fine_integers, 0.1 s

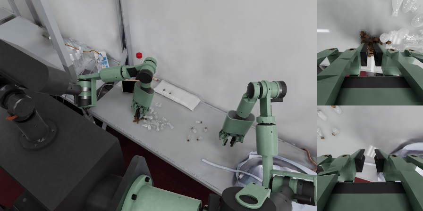R 465 -307 95, -1 0 -100, 41 -91 0, 21. L 405 142 30, -15 15 -98, -1 -99 -15, 12. Camera -109 -328 953, 52 35 -78, 56 -83 0
46502,-30690,9548,30720,6528,-96,2112,40550,14225,2992,-29850,-76,2298,1214

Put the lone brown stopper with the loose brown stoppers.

46508,-30695,9535,30719,6521,-95,2258,40562,14234,4295,-29840,-90,2290,1295
